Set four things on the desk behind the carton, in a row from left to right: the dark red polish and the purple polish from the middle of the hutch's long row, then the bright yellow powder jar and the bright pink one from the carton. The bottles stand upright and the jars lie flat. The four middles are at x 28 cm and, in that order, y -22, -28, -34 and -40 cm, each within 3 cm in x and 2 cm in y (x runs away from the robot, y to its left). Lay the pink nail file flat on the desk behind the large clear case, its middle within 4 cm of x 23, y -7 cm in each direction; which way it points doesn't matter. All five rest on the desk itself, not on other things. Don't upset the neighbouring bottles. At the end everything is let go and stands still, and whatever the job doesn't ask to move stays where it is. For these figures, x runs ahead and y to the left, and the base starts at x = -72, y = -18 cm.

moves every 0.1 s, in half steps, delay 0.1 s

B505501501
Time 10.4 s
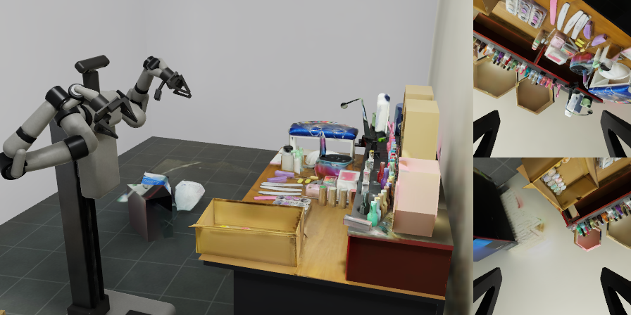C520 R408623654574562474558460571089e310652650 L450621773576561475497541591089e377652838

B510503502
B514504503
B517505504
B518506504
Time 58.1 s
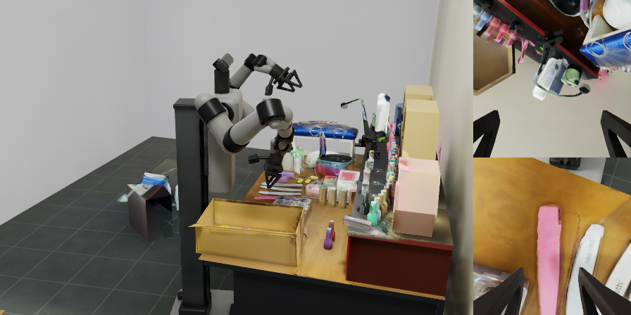C520 R531708734477597500498500600049e526611661 L566621802579561493476541588089e480652848

R483546494
R486546498e522518514
R496538498e525502523
R502528500
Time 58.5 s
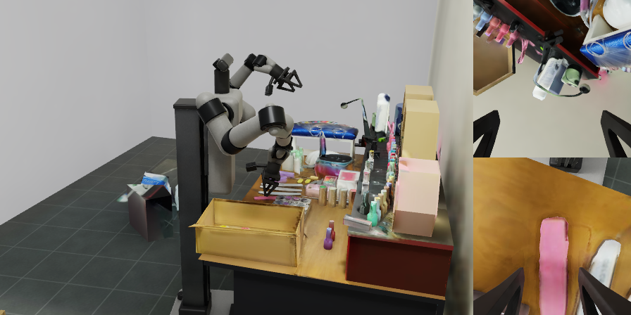C520 R528717733476597500499500600049e528616661 L566621802579561493476541588089e480652848

R504518502
R504512502
R504508502
R506508501
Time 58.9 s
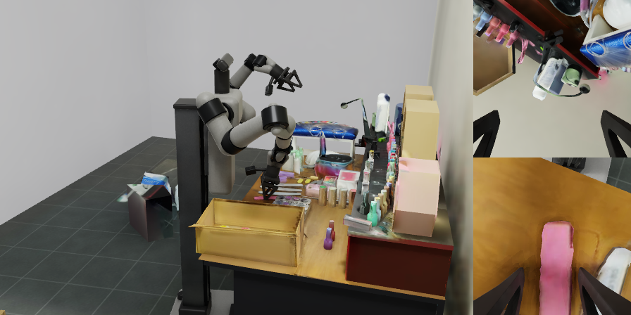C520 R527720732476597499497500600049e530616663 L566621802579561493476541588089e480652848

R506508501
R506508501
R506506501500500500491e507500507
R504502504500500500491e507498507
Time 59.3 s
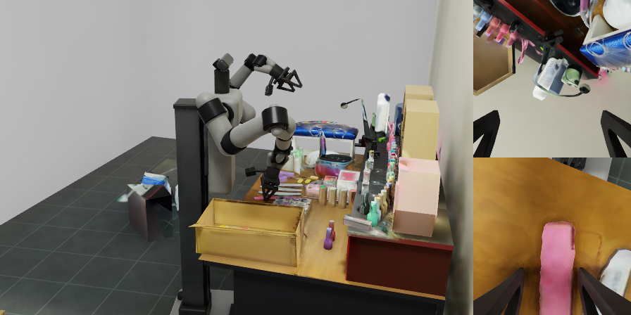C520 R527721732476597499497500600047e530617663 L566621802579561493476541588089e480652848

R506500501500500500482
R506500499500502500482
R504500500500502500485
R506500499500502500488
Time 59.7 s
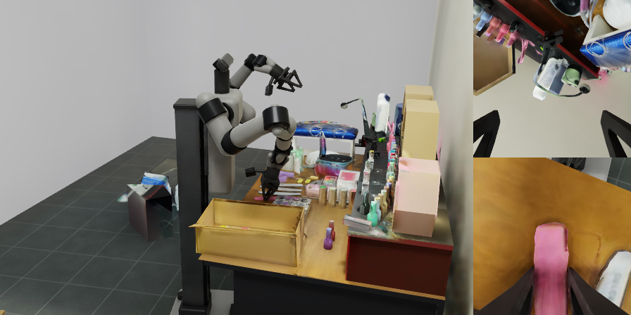C520 R527721733476597499497500600030e531617664 L566621802579561493476541588089e480652848

R504500500500500500491
R504500500500500500491
R504486502
R504470502
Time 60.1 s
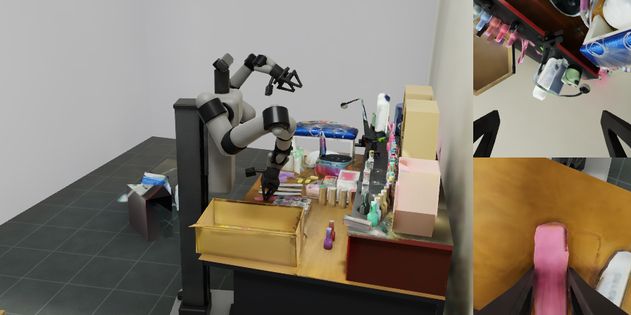C520 R527721733475597499497500600030e531616664 L566621802579561493476541588089e480652848

R506446501
R504430502
R521418488
R535414474e450464466
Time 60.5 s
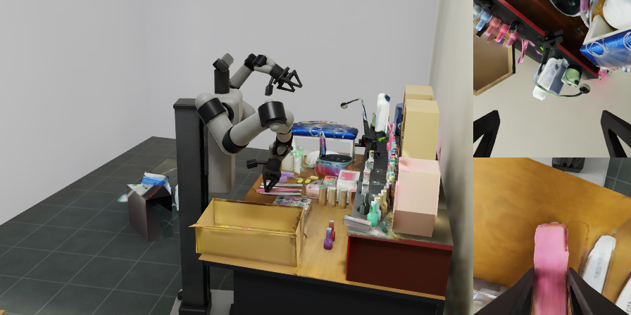C520 R529711733476597499498500600030e527611661 L566621802579561493476541588089e480652848

R548420466
R551432468
R532460482
R513484494
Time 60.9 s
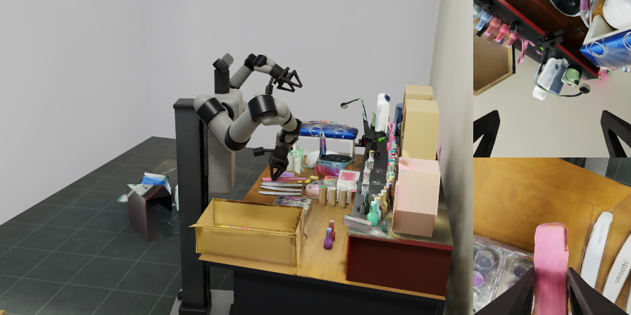C520 R536697727476597499497500600030e519605657 L566621802579561493476541588089e480652848

R502496498
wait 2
R507498493500508500490
R515498488500514502490
R526498483500524500490
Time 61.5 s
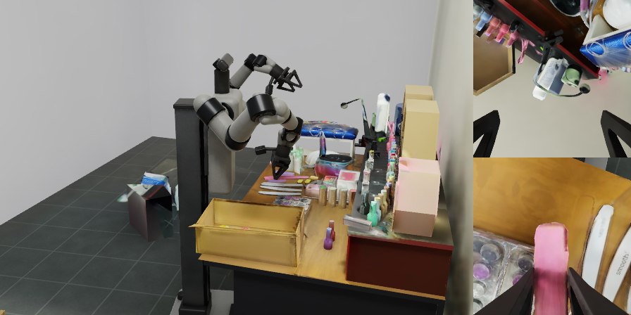C520 R537696726476597500500500600030e518605655 L566621802579561493476541588089e480652848

R540498479500534498490
R547496474500538498490
R549494474500540498490
R547496472500540498490e473526475
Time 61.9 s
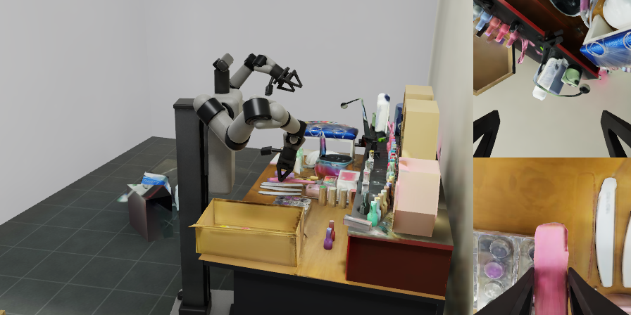C520 R543696722476597505522500597030e514607652 L566621802579561493476541588089e480652848

R547496472500540498490e473528477
R545498473502542500490
R543500471502540502490
R545498471500540500490
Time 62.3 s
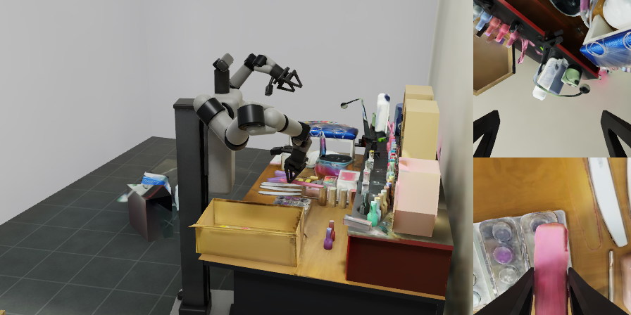C520 R552696717479597511548500588030e509611648 L566621802579561493476541588089e480652848

R545498473500542500490
R541498473500540500490
R545498471500540500490
R545498471502540500490
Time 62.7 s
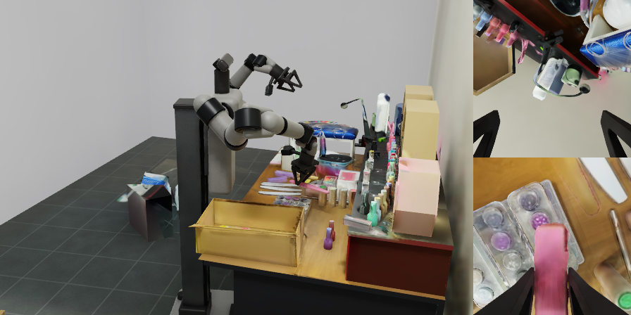C520 R560696711483597516571501571030e507613646 L566621802579561493476541588089e480652848

R547498470502540500490
R545498473502540498490
R545498473500540498490
R543502473500542500490
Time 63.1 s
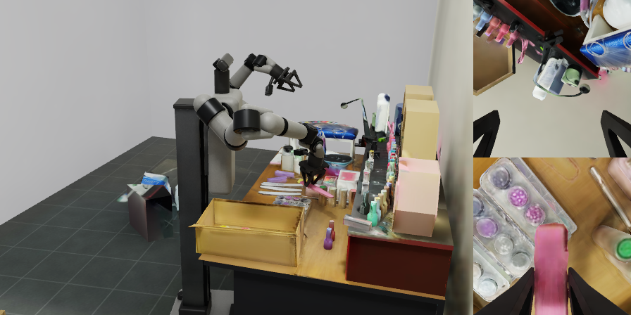C520 R569695706488597520587500549030e506614646 L566621802579561493476541588089e480652848

R545502471502542500490
R543510471502538500490
R543514471500538500490
R539534473500536500490
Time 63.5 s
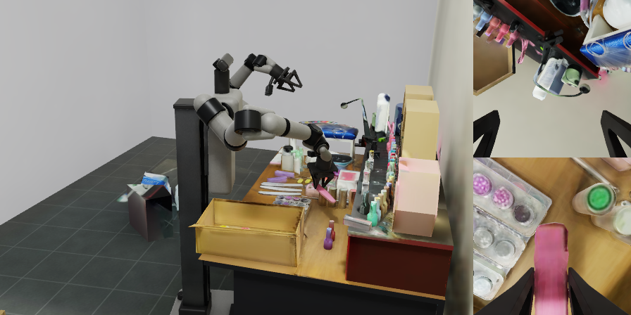C520 R578696700495597524598500522030e508614646 L566621802579561493476541588089e480652848

R536550478500532500490e534500516
R519566488500520502490e538500518
R505564493498506500490
R500554502
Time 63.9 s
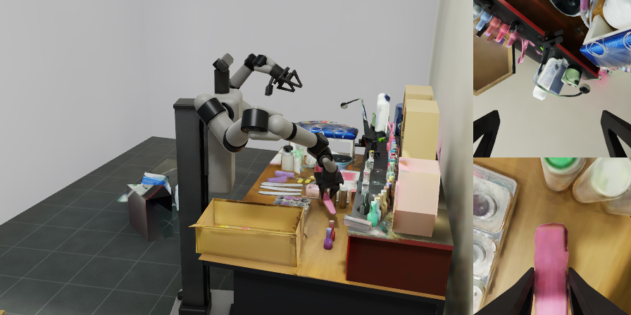C520 R584706696499597524600500504030e513615649 L566621802579561493476541588089e480652848

R500546502e526498515
R504536498e528488519
R502526500
R512512503
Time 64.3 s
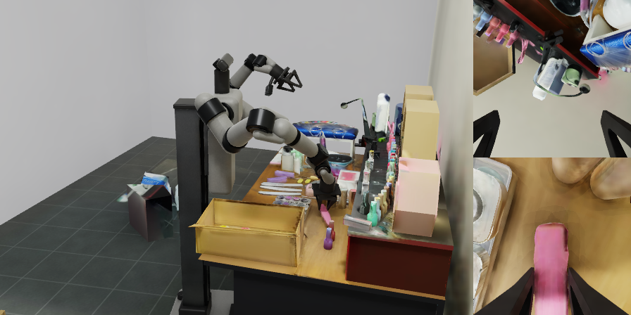C520 R582716696498597524600501504030e518616651 L566621802579561493476541588089e480652848

R508512503
R504510504e520482518
R504510504e522478520
R506510497
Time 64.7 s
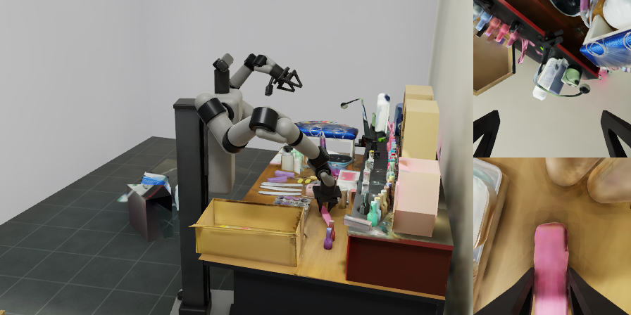C520 R582719696498597524600501504030e520615653 L566621802579561493476541588089e480652848

R506506503
R508506501
R504506504e513494511
R504504504e511492511
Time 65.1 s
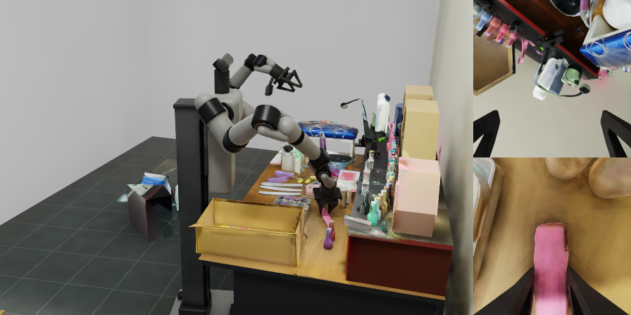C520 R583720696499597524600500504030e522614655 L566621802579561493476541588089e480652848

hold
R508494501
R506496501
R506496501
R506496501
R506496501
R506496501
R506498501
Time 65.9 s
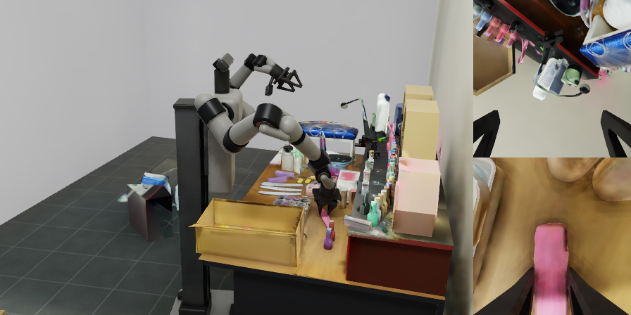C520 R583721696498597524600501504030e523613656 L566621802579561493476541588089e480652848

R504498502
hold
hold
hold
R500500502500500500514
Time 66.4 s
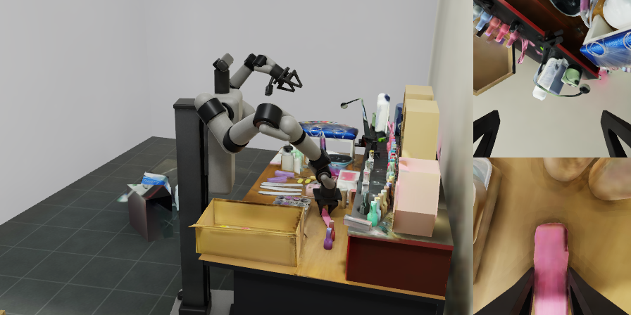C520 R583721696499597524600500504030e524613656 L566621802579561493476541588089e480652848

R500500500500500500514
R500500500500500500510
hold
hold
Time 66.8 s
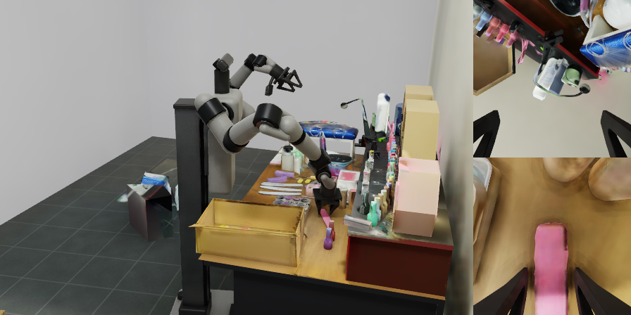C520 R583721696499597524600500504042e523612656 L566621802579561493476541588089e480652848

hold
R500478500
R500458500
R494424501
R482408498
R477392495
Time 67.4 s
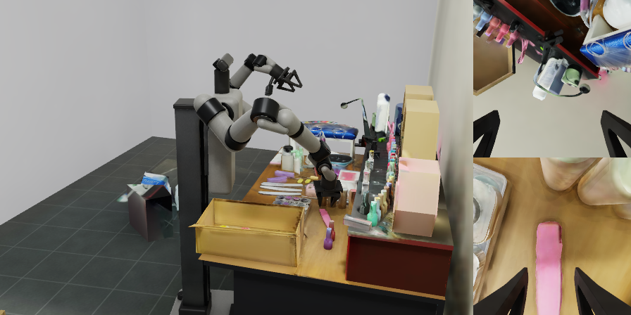C520 R583710697500597525600499505042e519607655 L566621802579561493476541588089e480652848

R473386493
R454396483502498502509
R437408473504496502509
R434440469506494499505e399496459
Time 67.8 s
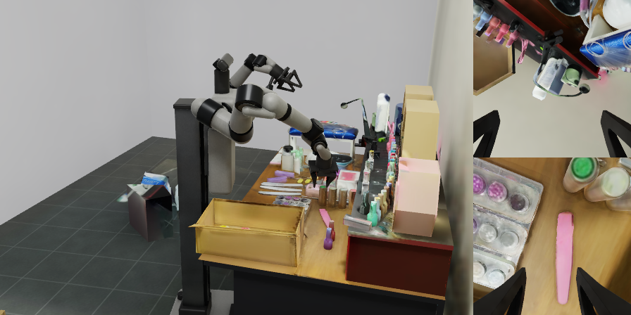C520 R575690693498597525600501505047e506596651 L566621802579561493476541588089e480652848

R441462476506490497500e417486479
R445470476506490497500
R466474488504492498500
R469480477500492496500
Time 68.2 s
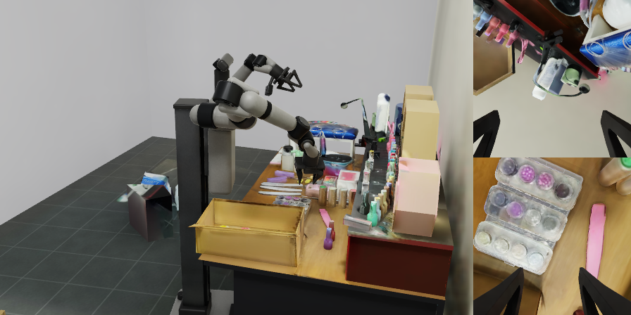C520 R562684687496595530600502508049e490590648 L566621802579561493476541588089e480652848

R448494470504490500500
R435498459502494502500
R465492472
R464494468500494500500
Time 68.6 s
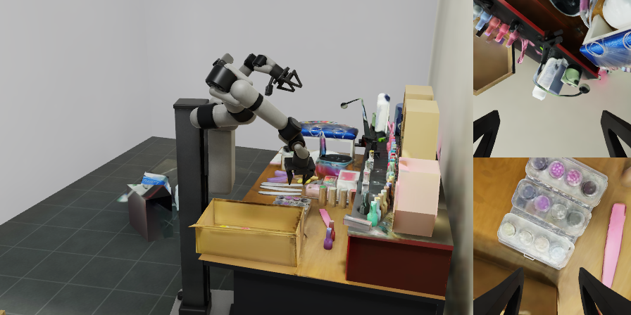C520 R552683682494594533599502513049e486580655 L566621802579561493476541588089e480652848

R450498465504492500500
R437500455502494502500
R462496468
R462496468500496500500
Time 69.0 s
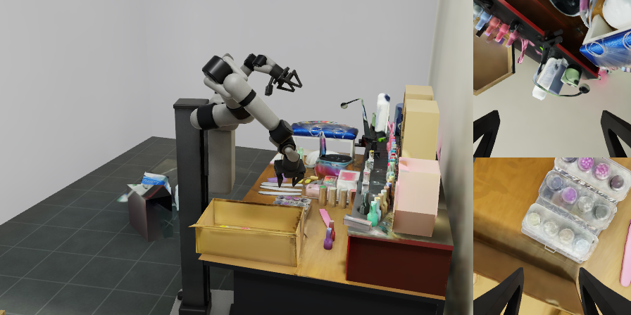C520 R542683676492593535598502518049e483575660 L566621802579561493476541588089e480652848

R448498466504492502500
R437500457504494504500
R460498470
R458498470502496500500
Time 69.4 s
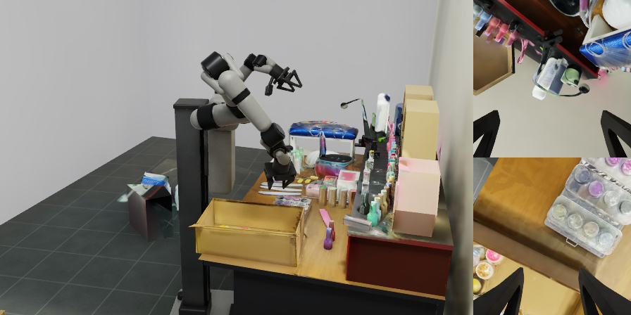C520 R532683670490592538598502522049e481573663 L566621802579561493476541588089e480652848

R448498466504492500500
R435500455502492504500
R459498474502494502500
R459500474502496502500e485506496
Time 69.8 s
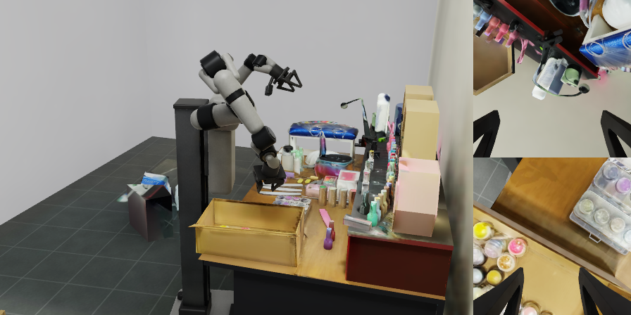C520 R522682663488591540596501527049e480572664 L566621802579561493476541588089e480652848

R446500468504494502500e483508494
R437500459506492501500
R463498476504494500500
R461502476504494500500
